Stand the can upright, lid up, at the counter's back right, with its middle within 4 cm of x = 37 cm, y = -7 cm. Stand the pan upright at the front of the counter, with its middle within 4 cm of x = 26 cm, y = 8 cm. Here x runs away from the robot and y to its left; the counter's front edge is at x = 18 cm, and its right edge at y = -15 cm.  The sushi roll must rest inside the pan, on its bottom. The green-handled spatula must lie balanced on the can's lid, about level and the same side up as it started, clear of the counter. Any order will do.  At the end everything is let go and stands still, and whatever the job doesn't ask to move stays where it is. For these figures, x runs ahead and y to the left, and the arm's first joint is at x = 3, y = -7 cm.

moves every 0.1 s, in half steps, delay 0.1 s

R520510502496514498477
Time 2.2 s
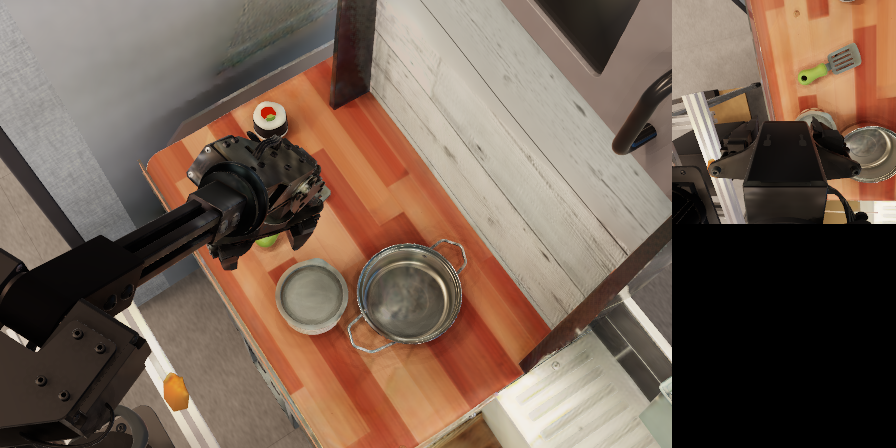C568 R481685319480598502409482462051

R534522503493528495477
R546526503493536495487
R547526505493534492500
R544524504493534492500
R540522505493534492500
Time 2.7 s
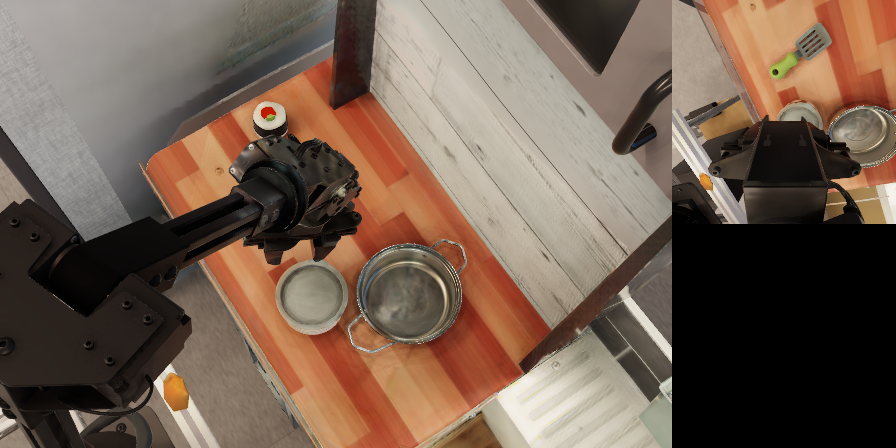C568 R490689320482598502402483486029

R537522504495536491500
R535520505495534491500
R531520505495534491500
R531520505495534491500
R525520504496534493500
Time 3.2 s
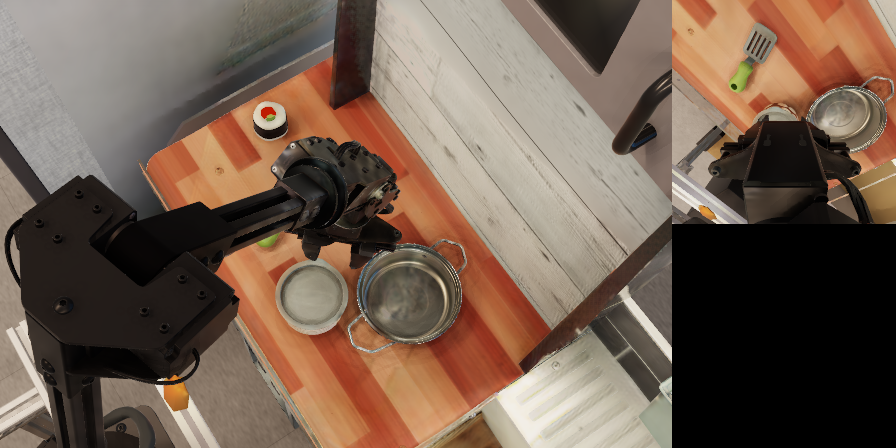C568 R499693320488599501403488519029

R524518505496534493500
R521518504498534492500
R518516503498532492500
R512512500497518495500
R509510504499516494500
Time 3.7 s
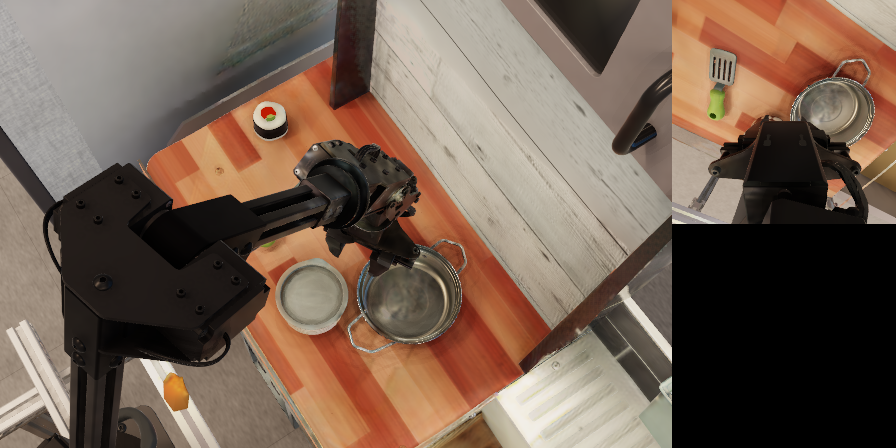C568 R504697321493600500412494547029

R509512504499522494500
R509512504499522494500
R508514502499522494500
R511514503500526493500
R508512502500520496500
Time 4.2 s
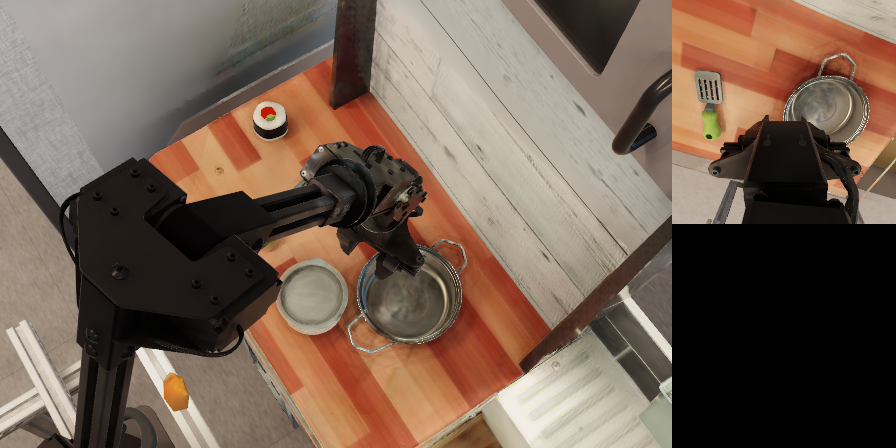C568 R507699321497600500423498564029

R504508502500508496500
R499506503
R497504502
R497504502
R497504502
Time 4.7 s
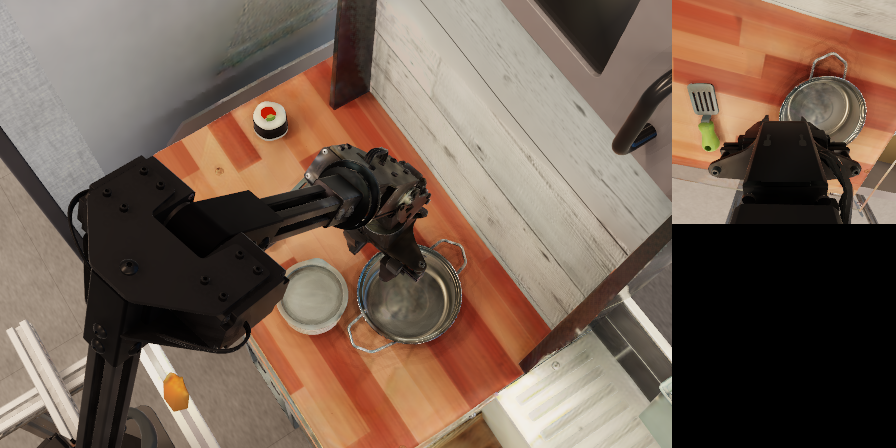C568 R508700321499600500427499569029

R498502501
R497502499
hold
R494516501
R488530503
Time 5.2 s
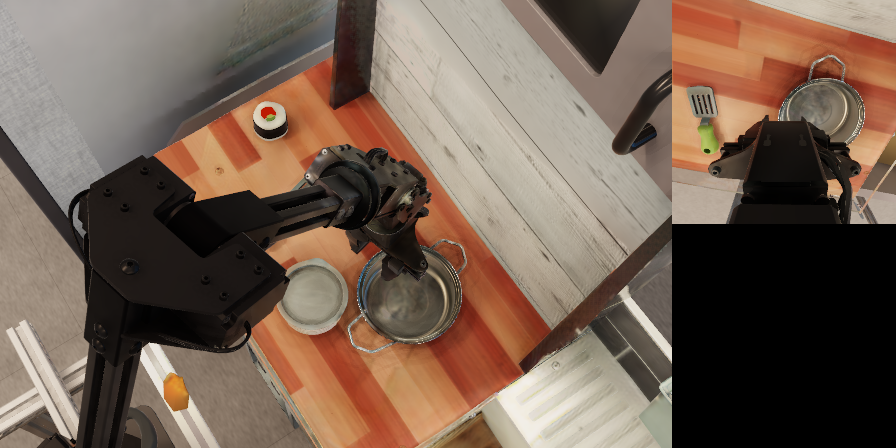C568 R509700321500600501428499569029

R487536501
R490534499
R495526499
R495520499
R497510499499500503471
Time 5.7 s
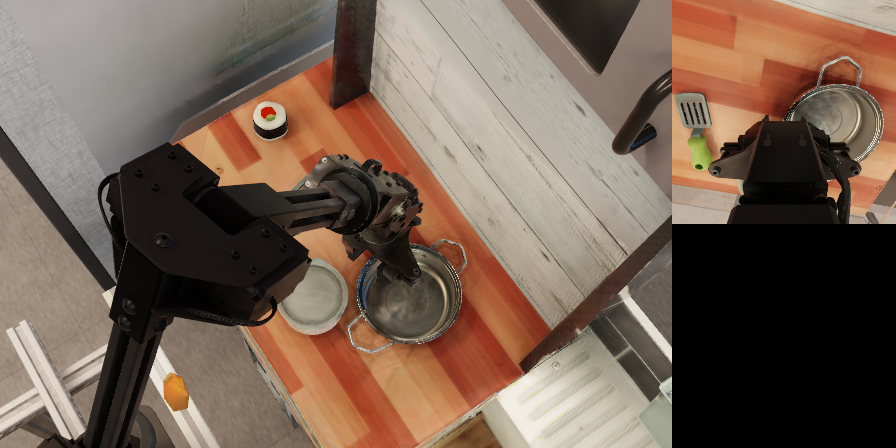C568 R508707322501600501428500569029

R497504499499500503471
R498500501500500500485
R497500499500500500491
R497500502500500500491
R498500501500500500491
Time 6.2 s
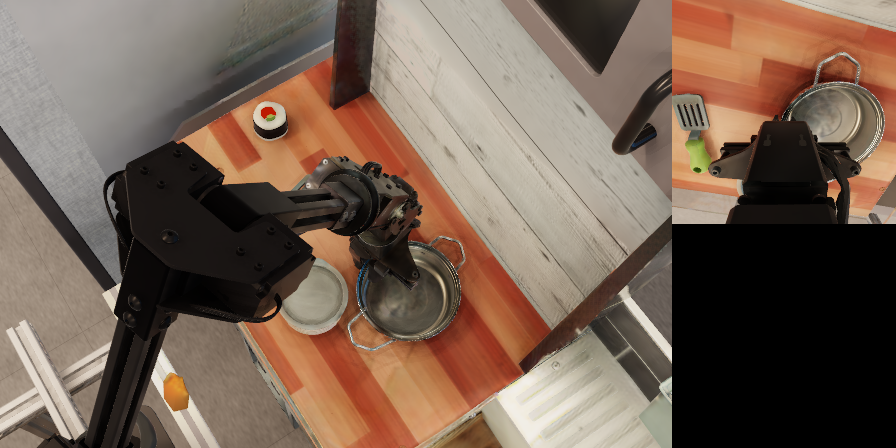C568 R507708322500600501429500570010

R498476501
R500454500
R499436498
R498426501
R501448502
R503476501
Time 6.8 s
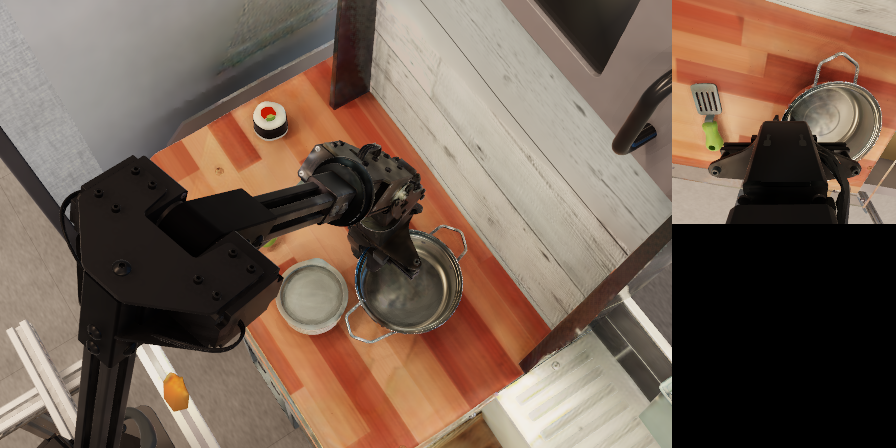C568 R507698322499600500429499570009

R499494498
R500494500
R500494500
R500494500
R500494500
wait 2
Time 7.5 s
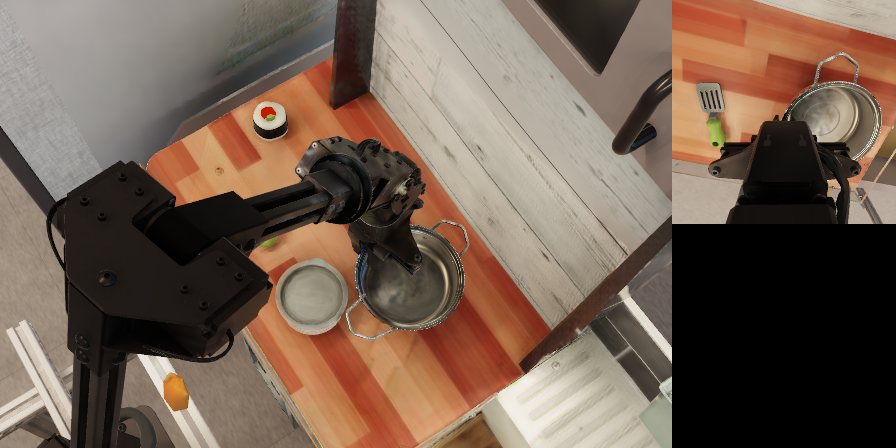C568 R507696322499600500429499570009

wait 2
R488488511500484500492
R478476522500470500492
R472476532500466500492
R474486531500468500492
R481500527502472499492
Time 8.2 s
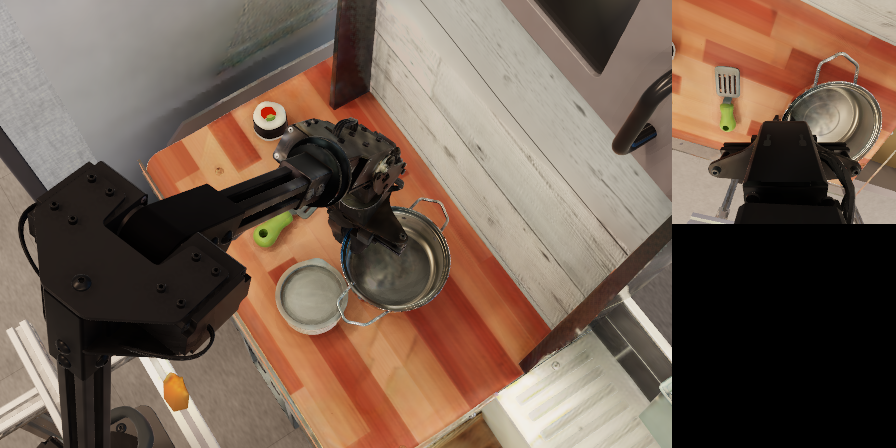C568 R502693324498600498418499557009

R485508522502474499492
R489520518502470499492
R490530515500466500492
R493536511500466500492
R496536509501464502492
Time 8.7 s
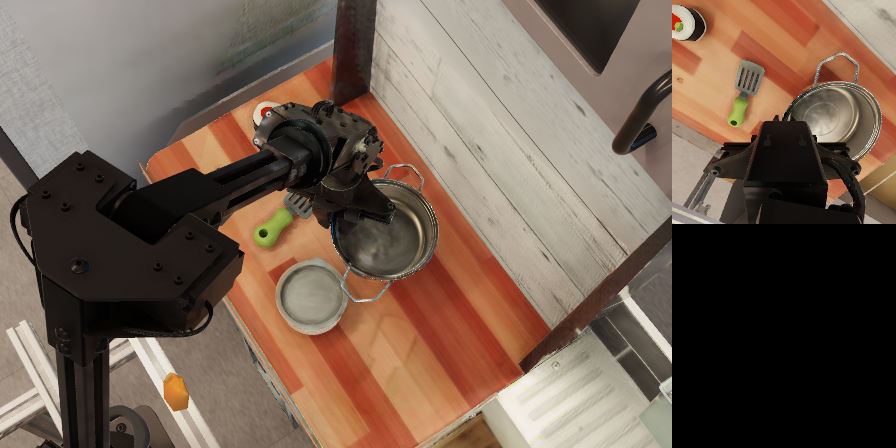C568 R499695329499600499405499532009

R500534507501464502492
R500532504502466499492
R500530504502466499492
R498526504500470500492
R497520502501480502492
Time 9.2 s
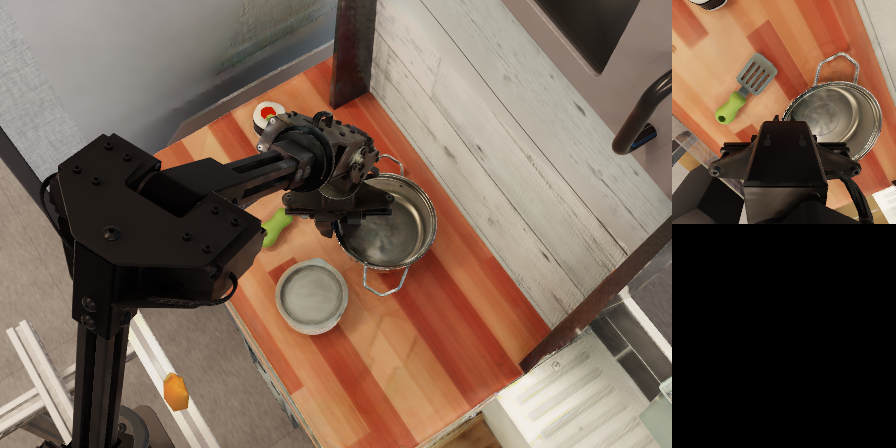C568 R499702330499600499400499500009

R499518503501488502492
R502520503502494499492
R501522502502494499492
R499520503500494500492
R499514503
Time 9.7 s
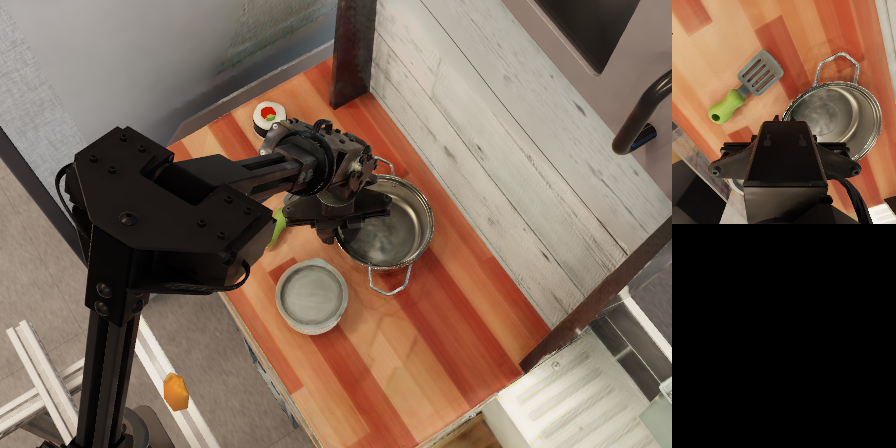C568 R499706330499600499401499489009

R499508503
R500506504
R501504506
R500506504
R499506503
R501504502
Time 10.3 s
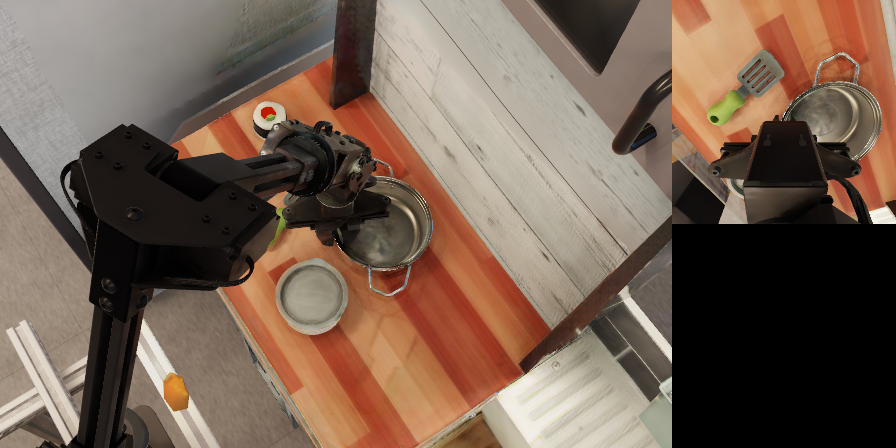C568 R499706330499600499401499489009

hold
hold
hold
hold
R497502499501500502515
R497502499500500500515
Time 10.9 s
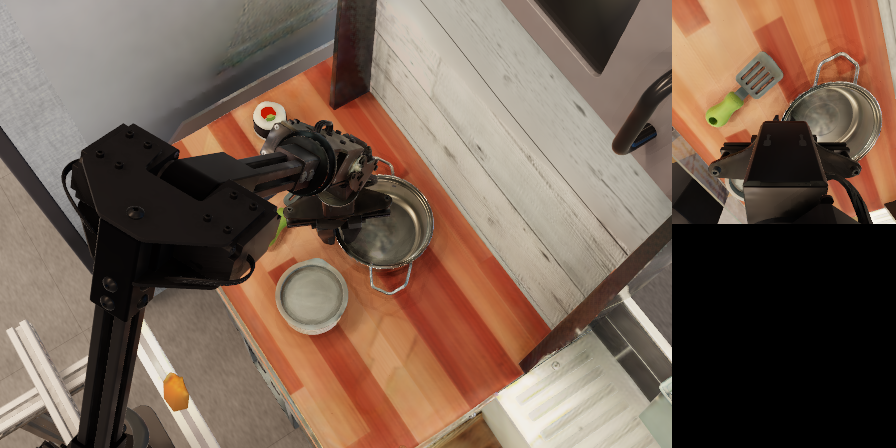C568 R499707330499600499401499488010

R499500498500500500512
hold
hold
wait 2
R501472502
R503446501
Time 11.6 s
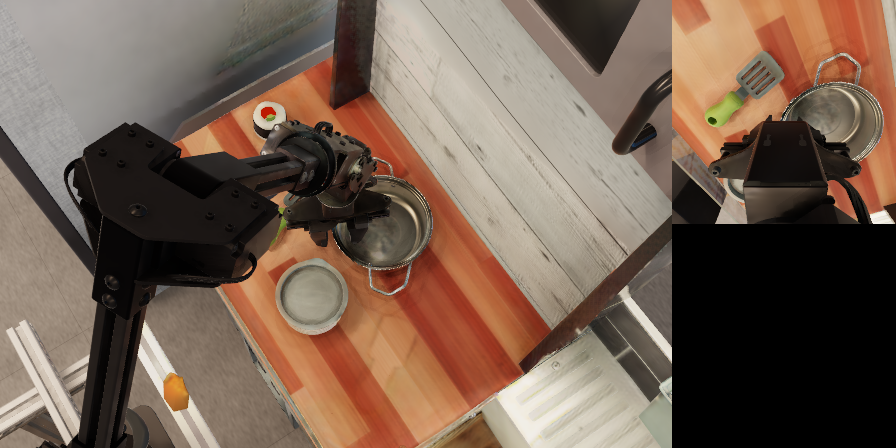C568 R499707330499600499401499487023

R500450496500504500506
R502464492500508500506
R501478478498512501500
R502482467500514500500
R502490448498522501500
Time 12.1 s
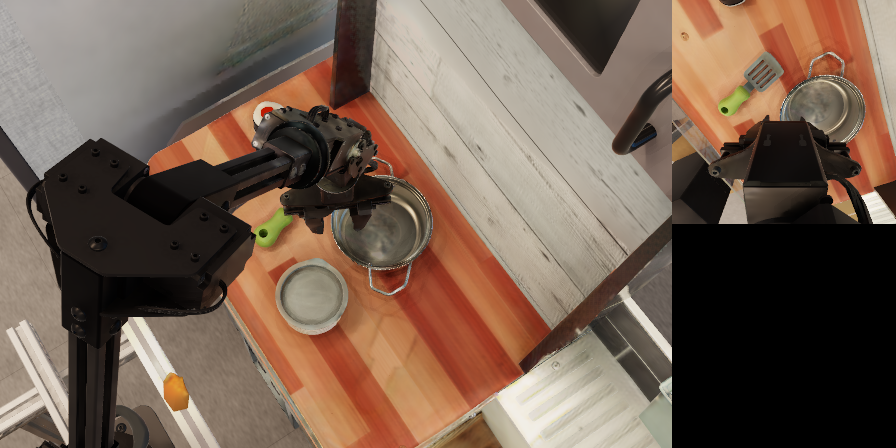C568 R499699329500600500401500490028

R504496440498526501500
R503498454500520500500
R504500463500520500500
R503502468500520500500
R504502467500518500500
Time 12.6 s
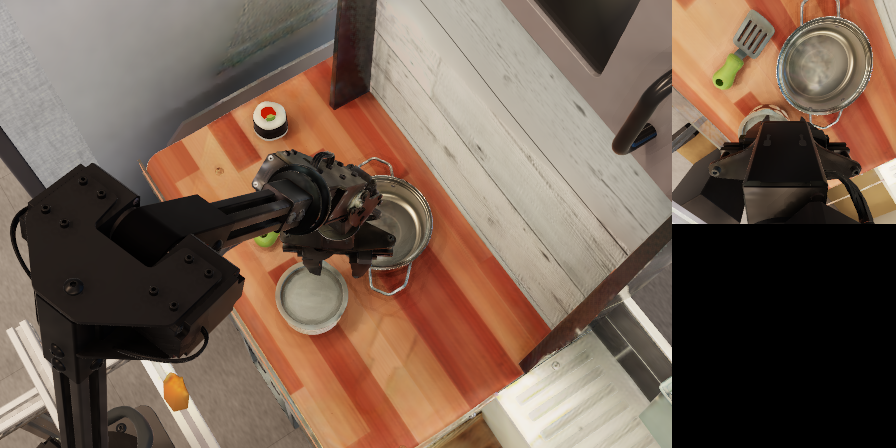C568 R499698318499600499400499507028

R504502475502516499500
R504502484502512499500
R503502485500510500500
R501502486500512500500
R502504483500514500500
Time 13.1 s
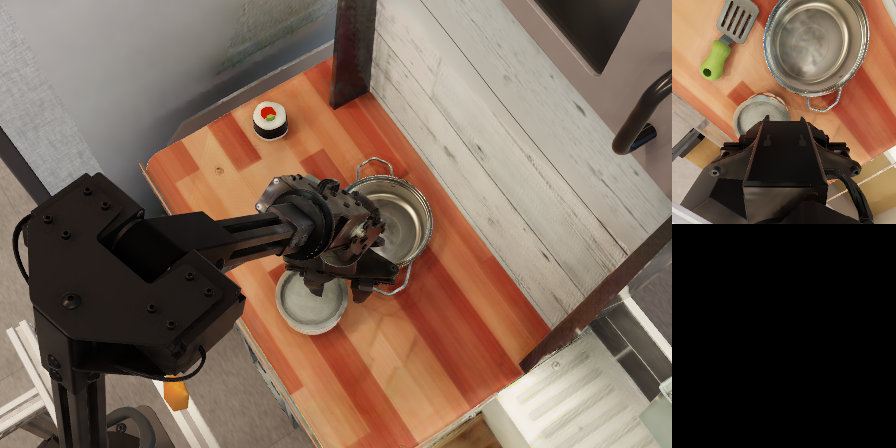C568 R499699314499600499402499517028

R503504485500514500500
R503504485500512500500
R501502490500508500500
R501500495
hold
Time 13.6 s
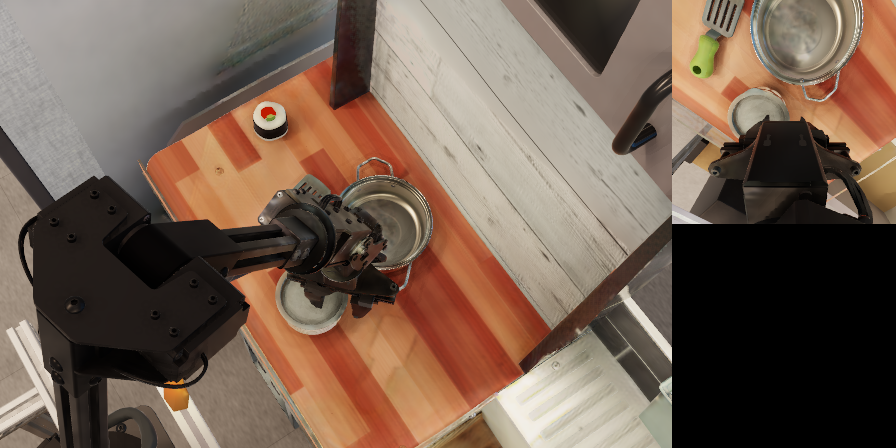C568 R499700311499600499403500525028

hold
hold
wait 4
R502514503
R504528507
R503528505
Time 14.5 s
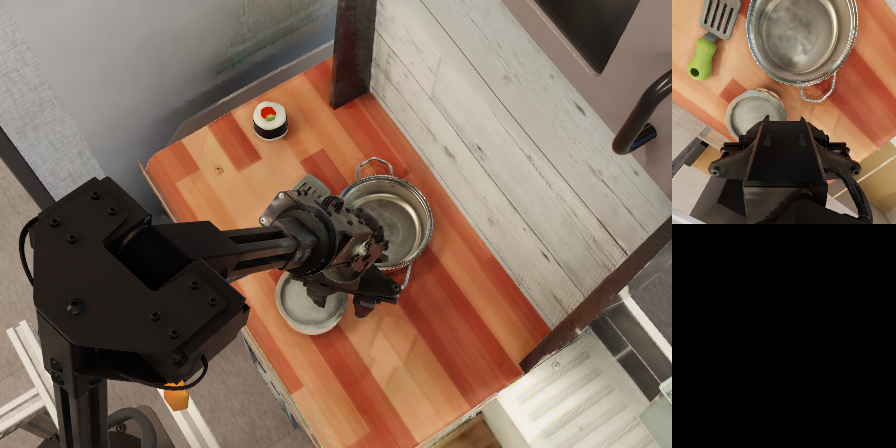C568 R500701311501600501403500526028

R500526500
R500514500498500501472
R497508499499500503472
R497506499499500503485
R500506500498500501491
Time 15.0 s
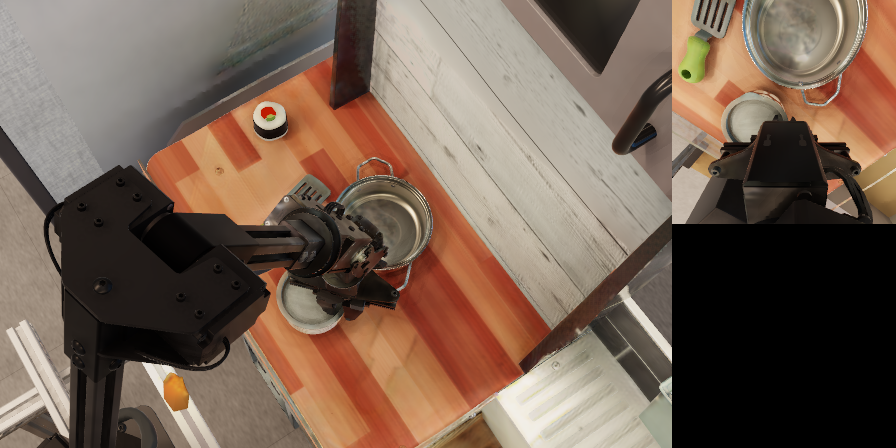C568 R500704311500600500404500527010

R500506500498500501491
R497504499498498501491
R497486499
R499464498
R500446500
R504434502
R505456504
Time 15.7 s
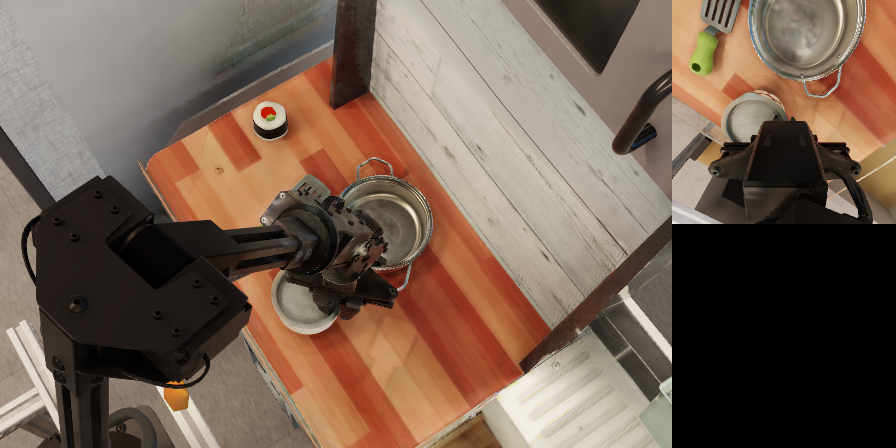C568 R499699310497600498404498527010

R505478504
R501492502
R501492502
R503492501
R503492501
R501494502
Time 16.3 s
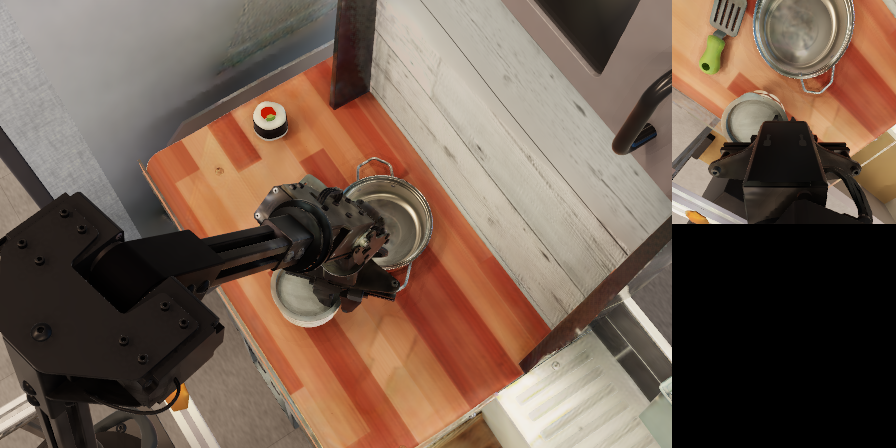C568 R499696311498600499404498527010

hold
hold
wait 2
R528492493500510500491
R556482486500522500491
R550486487502518499491
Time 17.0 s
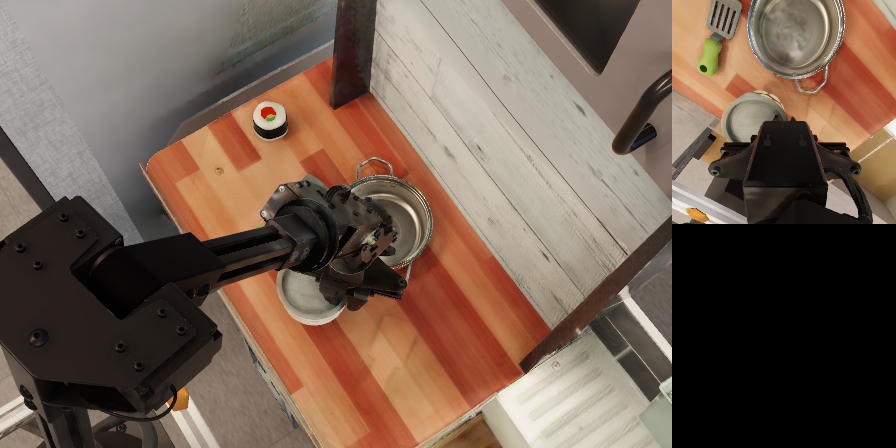C568 R502694310498600499405498531010

R548492486500520500491
R558494485498526501491
R561494485500526500491
R558506480498528501491
R561512481498532501491
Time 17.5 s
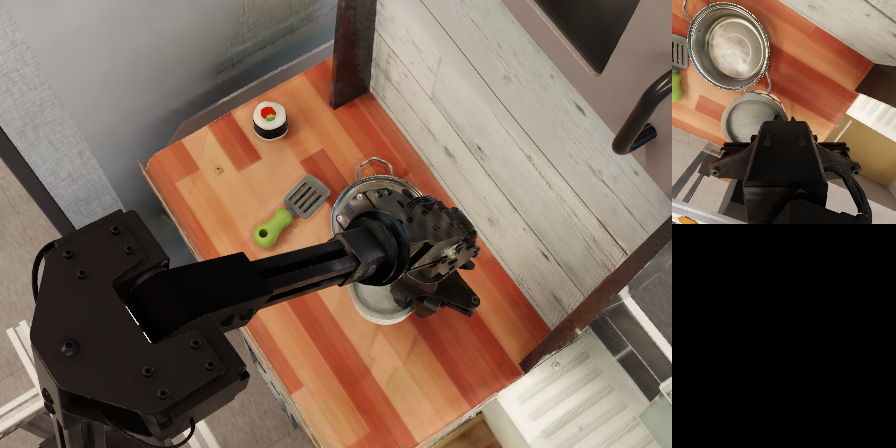C568 R517689307500600501413500550010

R556522481499534503491
R547530485499532503491
R531540489499532503491
R524542493499532503491
R513532495499520503491
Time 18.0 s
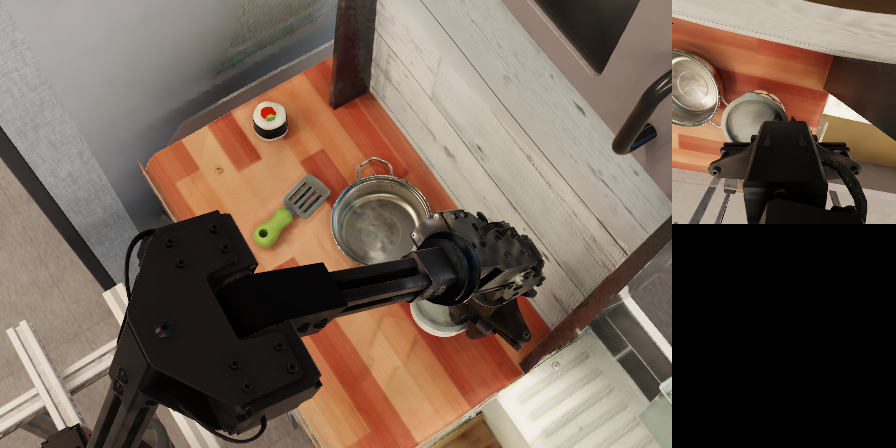C568 R528694304499600501432499573010

R508528498500520500491
R504528500500524500491
R504530500500522500491
R502524499500514500491
R502520499500508500491
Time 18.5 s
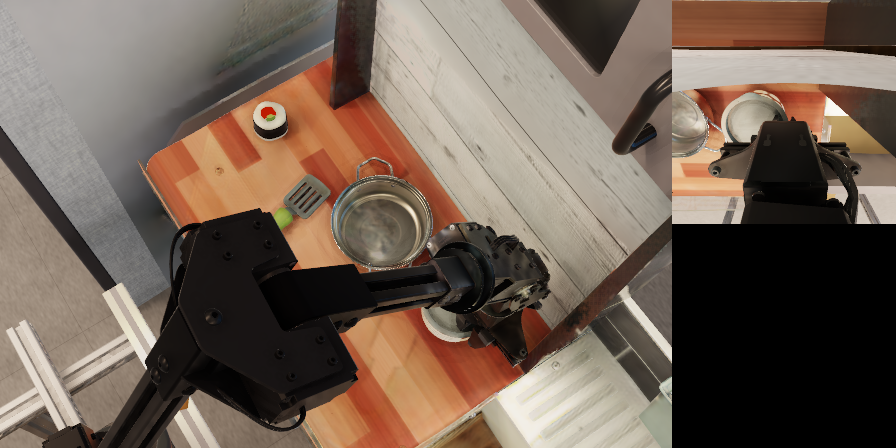C568 R530700303499600500446499584010

R502520499
R500522500500506500491
R500522500500508500491
R500522500500506500491
R500516500
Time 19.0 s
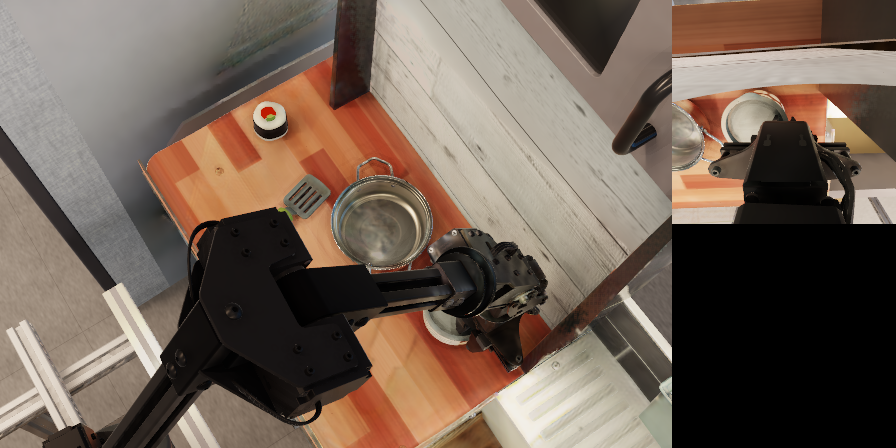C568 R530703303499600500451499587010

R500510500
R500506500
R500506500
R500506500
R500504500
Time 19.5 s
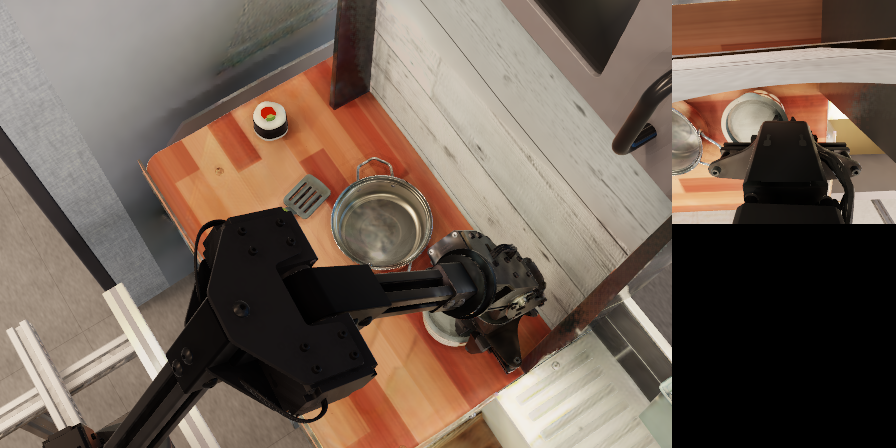C568 R530704303499600500452499588010

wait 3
R500502500500500500514
R500502500500500500514
R500502500500500500512
hold
hold
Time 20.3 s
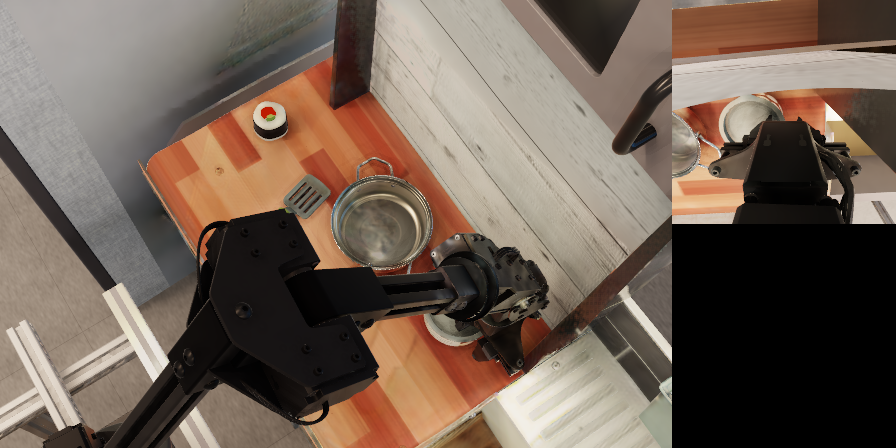C568 R531704303500600501453499588023

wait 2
R497478499
R498456501
R489454509500498500519
R480462514502496499519
R458474527502494499511
R438482536500492500500
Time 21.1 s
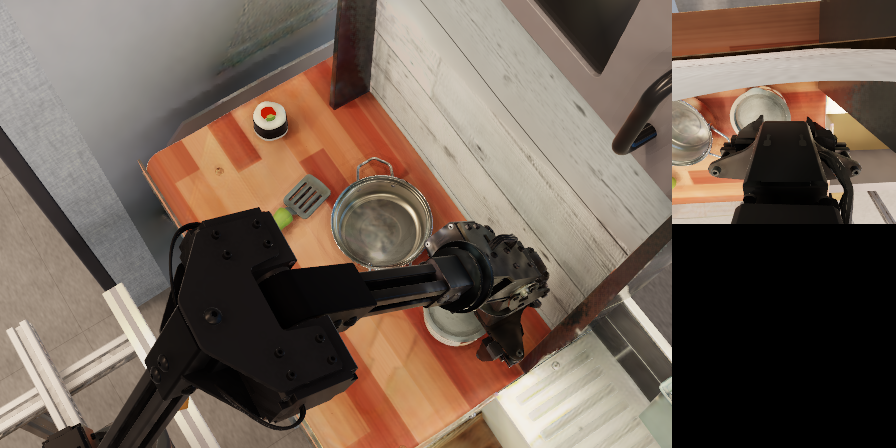C568 R529699304499600500453499588041

R439484538500490500500
R441488539501490497500
R439492538502490496500
R437494539503490498500
R437494539502488499500
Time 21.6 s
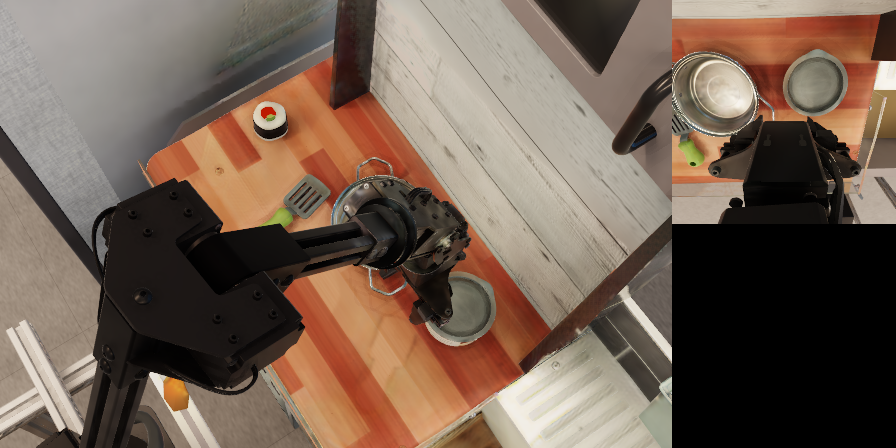C568 R513699313498600499447500585042

R437496539501488497500
R437498539501488497500
R437500539502486499500
R437500539503484498500
R439500535503484498500
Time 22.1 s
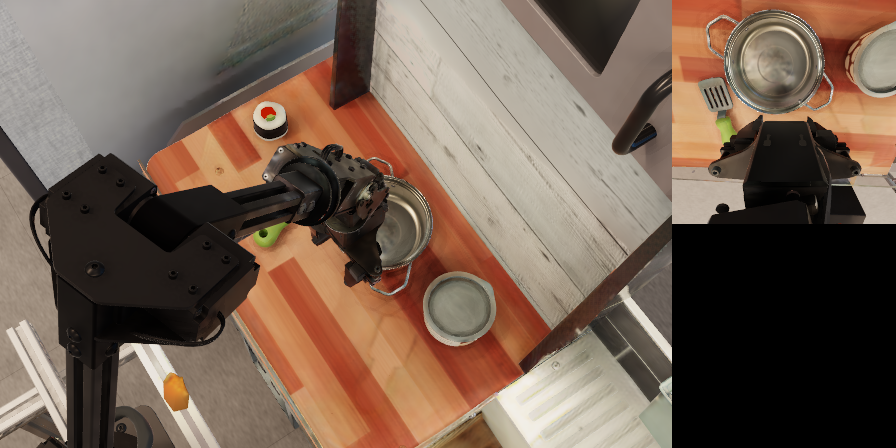C568 R498700322499600499440500580042

R464498521502490499500
R471498517502490499500
R469500518502488499500
R468500521502488499500
R471502517500490500500
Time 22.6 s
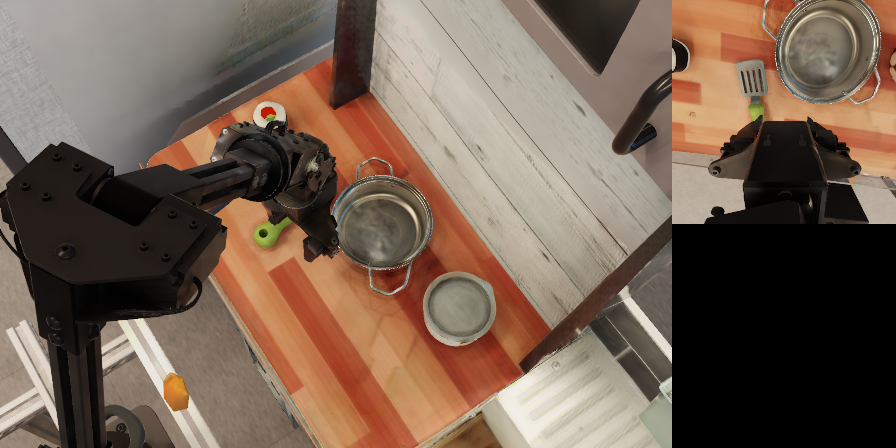C568 R489700328500600500432500574042

R479500515502492499500
R487498510
R490498506502494499500
R488500507
R485502511500494500500
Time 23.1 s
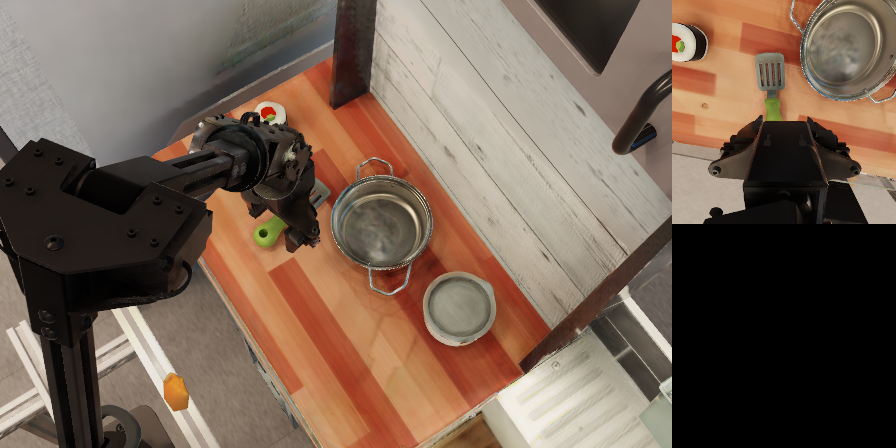C568 R485701330500600500429500570042

R485502511500492500500
R486502508500492500500
R490498506503494501500
R496498505
R499496503
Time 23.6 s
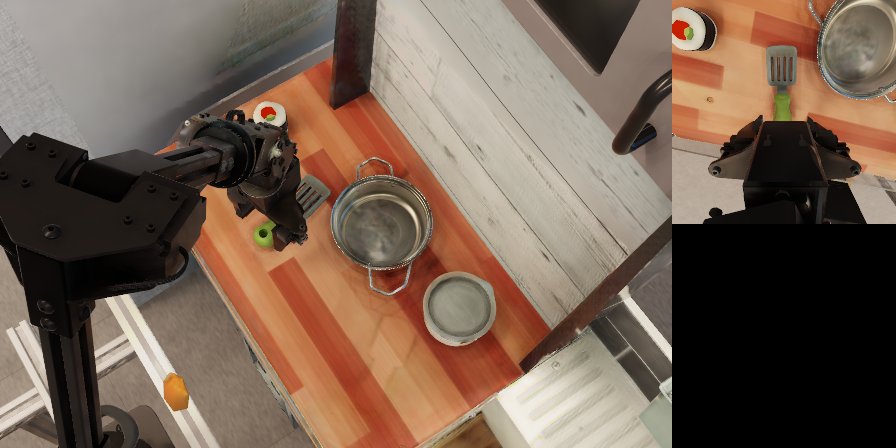C568 R482702331500600499427501568042

R499496503
R498496504
R498496504
hold
hold
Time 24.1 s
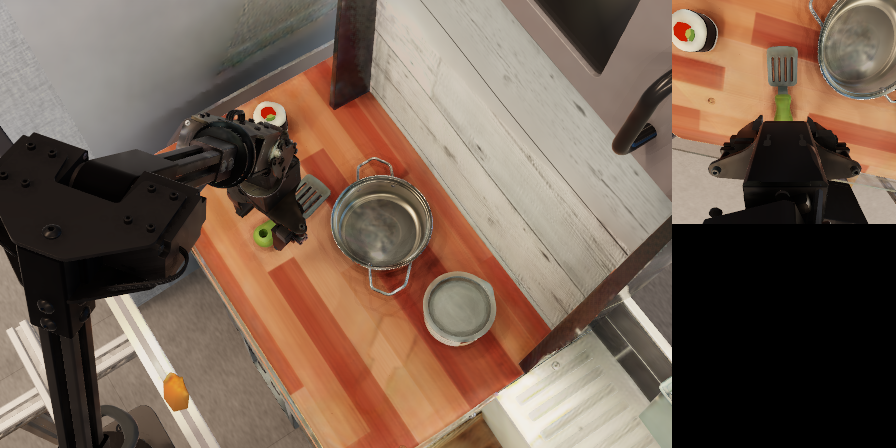C568 R482702331500600500427500568042

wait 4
R503514501
R507528500
R505532497
R502532496
R502524499
R502520499
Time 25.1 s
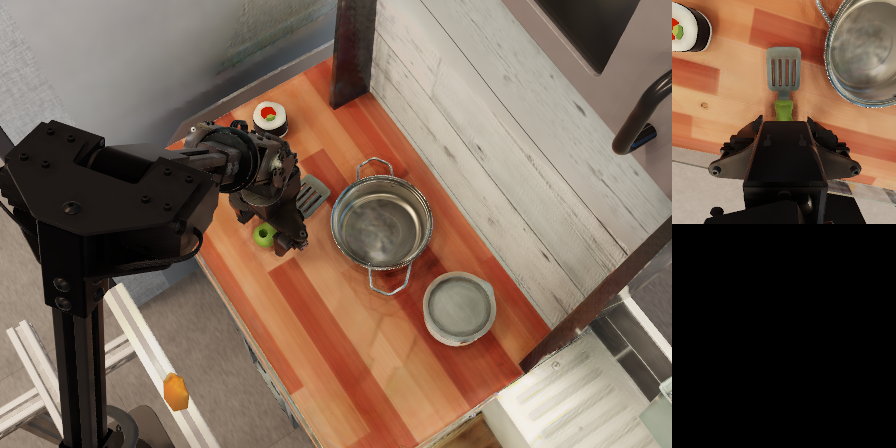C568 R482708331500600500426500567042

R502512499497502499469
R502506499497502499469
R504502500500500500481
R502502499500500500489
R502502499498500501489
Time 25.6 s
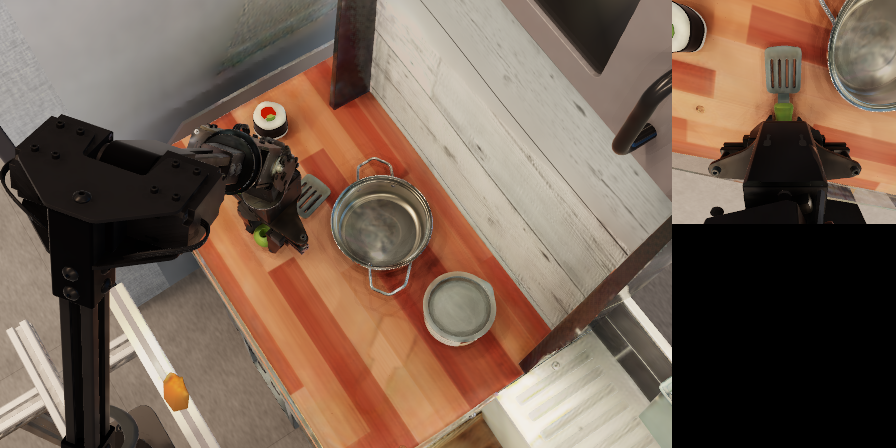C568 R482709331500600500426500567022

R502502499498500501489
R501482497
R501462495
R500444493
R501434502
R499456503
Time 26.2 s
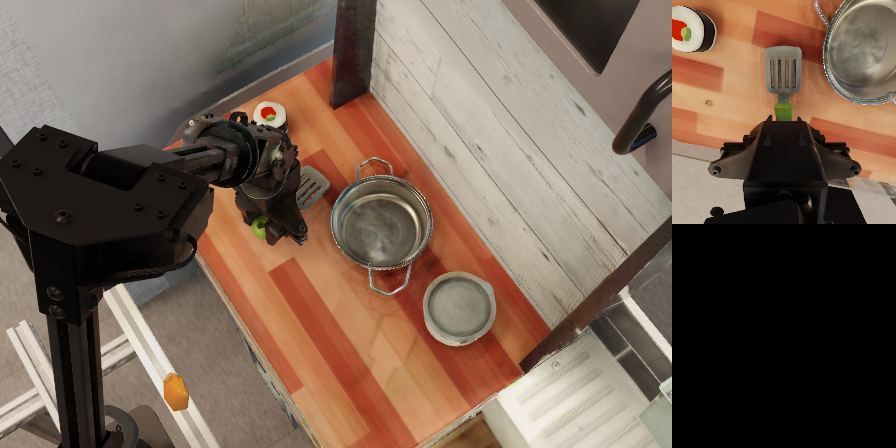C568 R482703331499600499426500567022

R500482500
R501496497
R498496497
R499496498
R499496498
R501496497
hold
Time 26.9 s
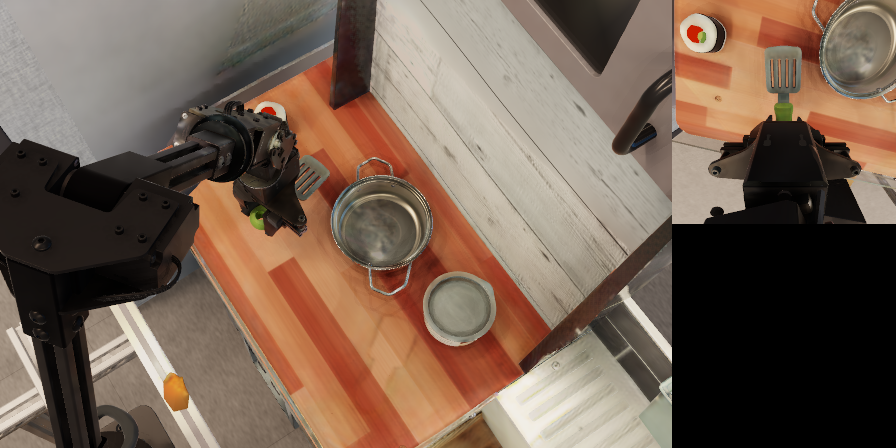C568 R482699332499600500426499567022

hold
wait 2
R525498483
R551496468
R542498476
R542496473
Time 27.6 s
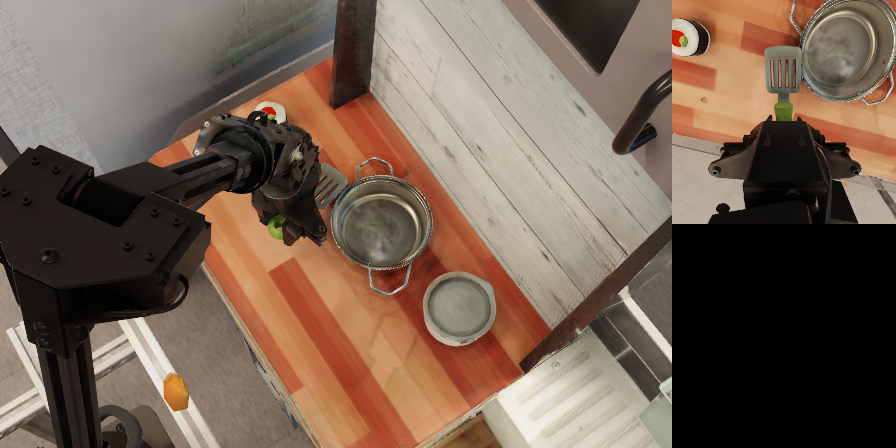C568 R488699328499600500427499568022

R551494468
R561492462
R565492460
R566492462
R566494462
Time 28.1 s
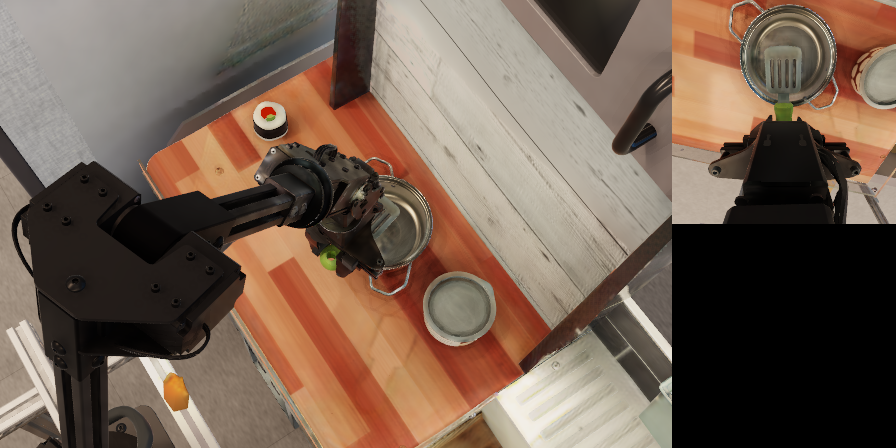C568 R500698319498600499426499568022

R566496462
R568496463
R564496463
R540498477
R533506481
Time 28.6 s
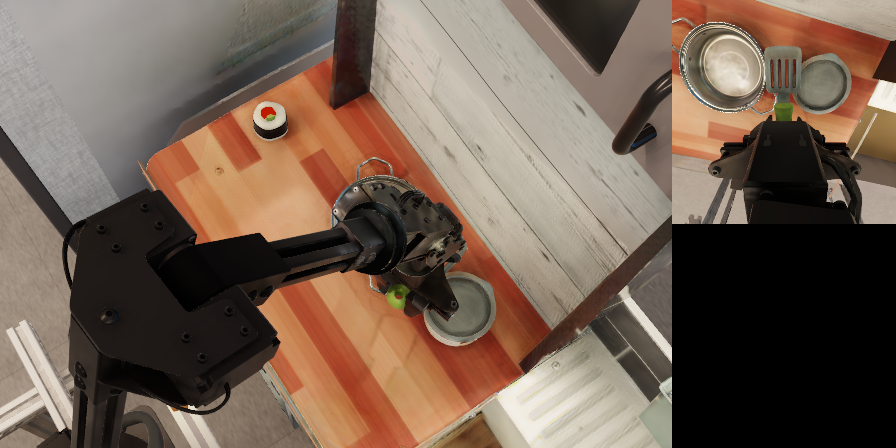C568 R514695310499600501427499569022

R533510481
R536510479
R527508482
R519512489
R514516492
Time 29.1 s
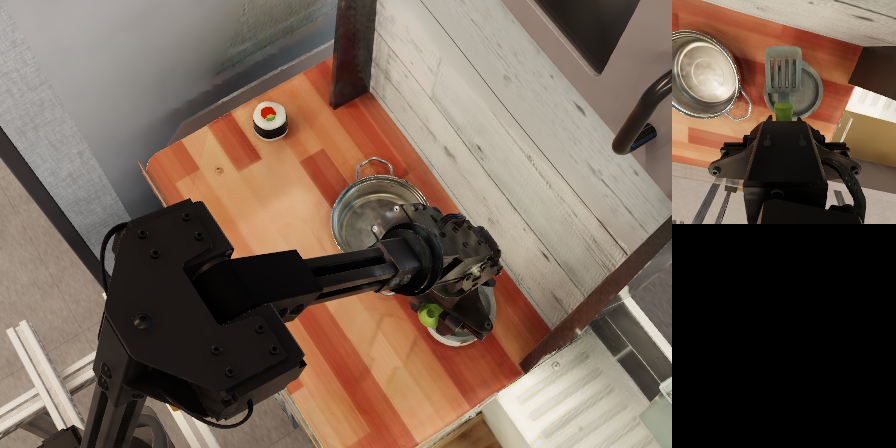C568 R521696307499600501427499569022

R512516493
R509516495
R506516499
R505518501
R505520501
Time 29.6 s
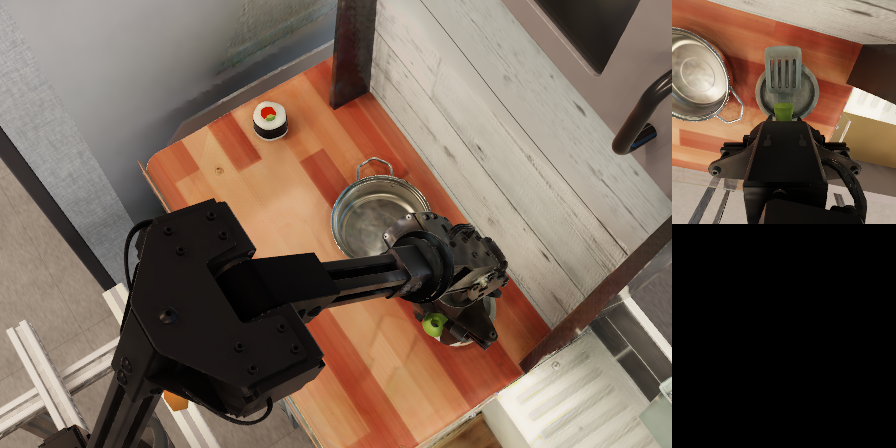C568 R522699305498600500427498569022

R505516501
R504510500
R505506501
R505504501
R505504501
